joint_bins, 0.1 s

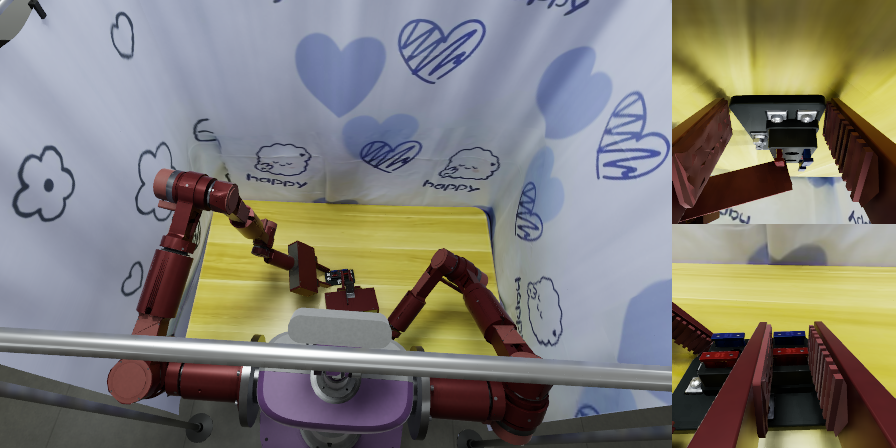R joints -35 97 121 99 -16 -113 -41, 403 -16 36, 95 19 -24, 20 -98 -1, 18. L joints 161 -100 -94 -95 88 37 -23, 396 51 18, 10 -63 -77, 99 17 -1, 49. Camera -119 4 1270, 50 2 -86, 7 -100 2

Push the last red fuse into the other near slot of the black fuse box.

128 128 128 128 129 128 126 89 128 128 128 128 128 128 128 22
